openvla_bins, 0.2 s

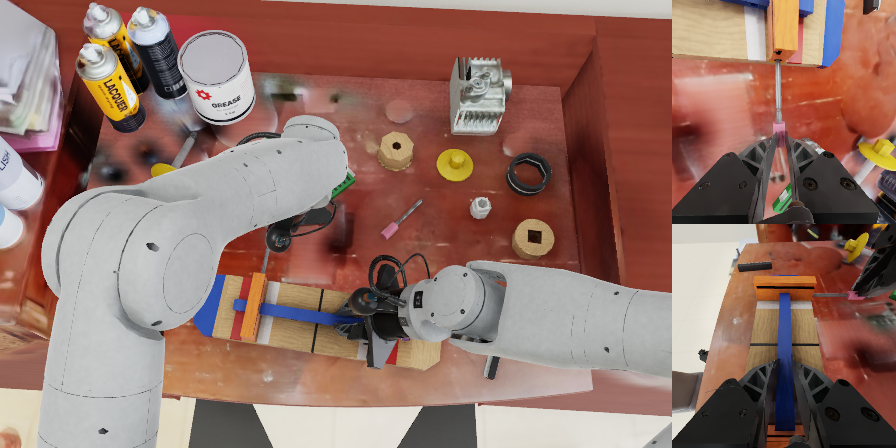R 1 147 942, -65 19 73, 16 -91 37, 18. L -103 7 1003, -26 32 91, -95 -24 -18, 13. Camera 972, 0 -38 -93

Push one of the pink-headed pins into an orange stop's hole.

128 128 128 128 128 128 0 128 130 127 128 128 128 0
